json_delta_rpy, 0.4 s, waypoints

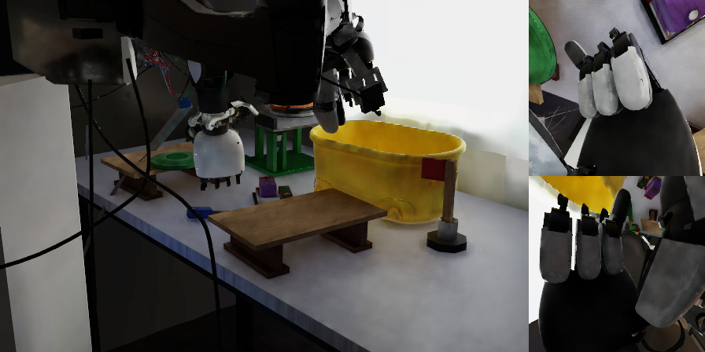R 315 -179 212, -16 31 -94, -88 -48 -1, 39, tips 33 106 75, 35 42 81, 22 77 10, 38 76 -3, 52 74 -17. L 275 148 89, -3 93 -38, 1 -38 -93, 38, tips 32 -100 75, 33 -36 77, 21 -71 12, 36 -70 -1, 51 -70 -13. Camera -400 -886 438, 60 74 -30, 78 -63 0

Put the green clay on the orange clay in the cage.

{"right": {"position": {"x": 0.1, "y": 0.0, "z": 0.1}, "grip": 0.48, "thumb": {"thumb_x": 0.1, "thumb_y": -0.8, "thumb_z": -0.1}, "ring": {"ring_x": 0.0, "ring_y": 0.0, "ring_z": 0.1}}, "left": {"position": {"x": -14.3, "y": 3.7, "z": -17.5}, "rotation": {"roll": 5.5, "pitch": 0.0, "yaw": 7.1}, "grip": 0.47, "thumb": {"thumb_x": 0.1, "thumb_y": 0.6, "thumb_z": -0.1}, "index": {"index_x": 0.1, "index_y": -0.6, "index_z": -0.2}}}
